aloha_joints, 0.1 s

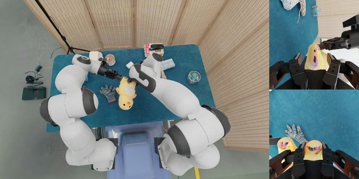R joints 51 4 -29 -132 37 133 -26, 458 17 199, -10 41 -91, -40 -85 -34, 35. L joints 6 24 5 -115 -58 86 10, 493 123 220, -29 -90 -33, -10 -32 94, 60. Camera 75 20 1170, 32 -1 -95, -2 -100 0
[0.097, 0.412, 0.094, -2.001, -1.005, 1.499, 0.166, 0.70, 0.894, 0.076, -0.502, -2.297, 0.653, 2.321, -0.462, 0.41]

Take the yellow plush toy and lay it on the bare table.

[0.083, 0.401, 0.085, -2.027, -1.020, 1.529, 0.172, 0.70, 0.894, 0.076, -0.502, -2.297, 0.653, 2.321, -0.462, 0.00]
